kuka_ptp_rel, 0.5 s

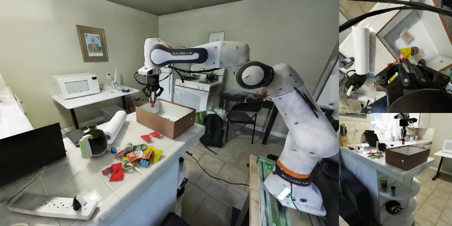R joints -4 40 13 -53 -10 95 -126, 749 45 189, 4 -2 -100, -73 -68 -2, 19. Camera 262 676 471, 45 -79 -42, -86 -51 2

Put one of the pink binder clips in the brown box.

PTP_REL {A1 -2.17, A2 0.56, A3 -0.13, A4 -0.81, A5 0.25, A6 0.73, A7 -2.97}
GRIP(63.3)
